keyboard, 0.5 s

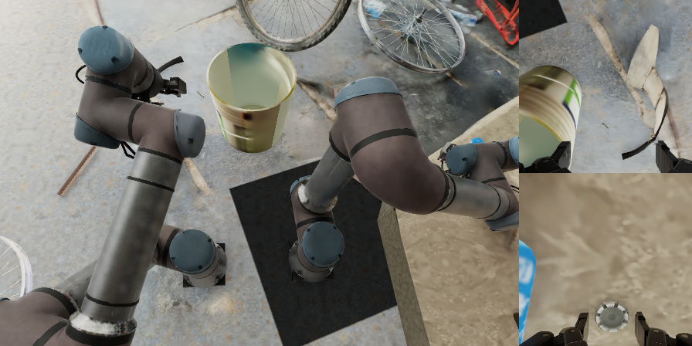R 630 903 445, -7 97 24, -96 0 -27, 51. L -255 603 543, -2 87 49, -100 0 -4, 87. Camera 1043, 1 89 45, 100 -1 0

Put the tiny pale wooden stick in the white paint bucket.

R> d1 r30
